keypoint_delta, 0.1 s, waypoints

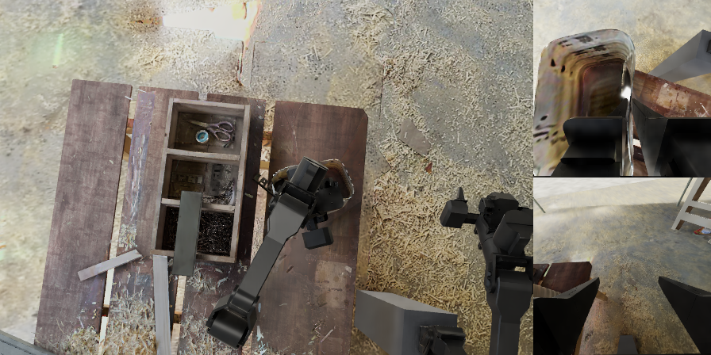R 471 1185 120, 8 64 76, 99 1 -12, 86. L 132 1287 104, 42 91 8, 23 -2 -97, 3. Camera 1480, 1 99 13, 100 -1 0

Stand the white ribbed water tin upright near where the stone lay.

R500500500500499500500499500 L502520435498501491505501483
